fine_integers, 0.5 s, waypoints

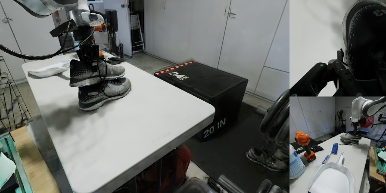R 429 23 163, -11 -33 -94, -10 94 -32, 40. Camera 145 -606 436, 57 63 -53, 73 -68 -3
42931,2250,16318,1238,-29696,5014,3962

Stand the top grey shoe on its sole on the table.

42931,2250,16318,1373,-29725,4936,4
